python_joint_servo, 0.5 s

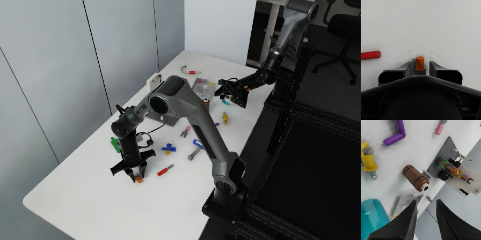R joints 77 91 -26 -80 47 18, 214 -115 135, 75 3 -66, 54 56 63, 28. L joints 5 124 -66 7 47 25, 322 342 25, -18 9 -98, 45 89 0, 28. Camera -106 758 851, 37 -63 -69, -86 -51 0
right.servo_j([1.347, 1.595, -0.446, -1.394, 0.828, 0.311])
right.gripper.move(0.028)
left.servo_j([0.084, 2.171, -1.160, 0.125, 0.822, 0.431])
left.gripper.move(0.028)

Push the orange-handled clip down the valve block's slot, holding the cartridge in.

left.servo_j([0.085, 2.185, -1.136, 0.139, 0.794, 0.418])
left.gripper.move(0.000)
